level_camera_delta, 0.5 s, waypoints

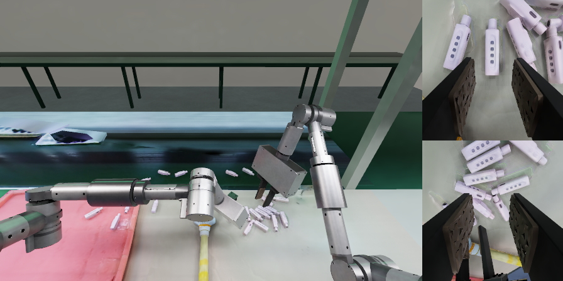R 168 518 436, -23 97 -13, 48 -1 -88, 27. L 62 576 416, 27 91 32, 74 1 -67, 29. Base. Camera 615, 0 55 83, 100 0 0

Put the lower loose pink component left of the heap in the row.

R500500500500500500500 L500517501500500500498 B500500500
